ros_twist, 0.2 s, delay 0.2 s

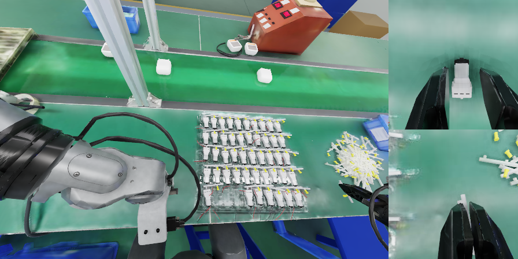R 133 -462 32, 62 -5 -78, -8 -100 0, 5. L 153 61 18, -9 0 -100, -3 100 0, 29. Camera 153 1 377, 44 -8 -89, -5 -100 7

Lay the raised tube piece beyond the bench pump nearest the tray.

right_twist: {linear: {x: 0.107, y: 0.094, z: 0.036}, angular: {x: 0.02, y: -0.16, z: 0.09}}
right_gripper: {position: 0.000}
left_twist: {linear: {x: 0.009, y: -0.001, z: 0.084}, angular: {x: -0.08, y: 0.08, z: 0.06}}
left_gripper: {position: 0.030}
